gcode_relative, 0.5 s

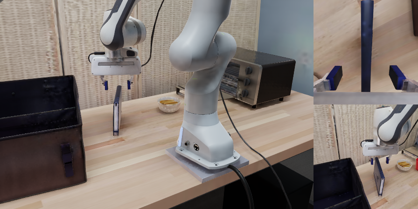R 365 139 174, 0 0 -100, 45 89 0, 80. Camera -722 610 549, 80 -48 -36, -52 -86 0

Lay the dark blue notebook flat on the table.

G91 G1 X-0.1 Y0.4 Z-22.2 A0.0 B0.0 C-0.1 S80.2
